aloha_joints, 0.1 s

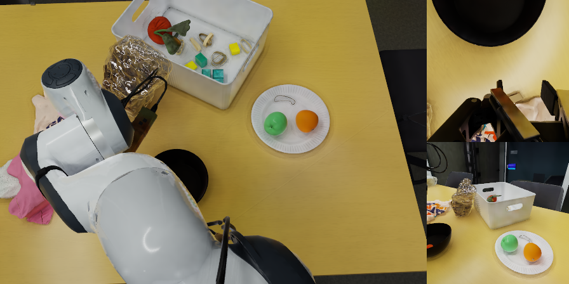R joints 24 -20 2 -146 1 123 -31, 355 178 149, -7 -4 -100, -83 56 4, 48. Camera -2 -5 1014, 40 -5 -92, -14 -99 0
[0.426, -0.345, 0.039, -2.556, 0.019, 2.152, -0.536, 0.55]

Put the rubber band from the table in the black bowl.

[0.491, -0.191, 0.042, -2.490, 0.016, 2.306, -0.795, 0.55]
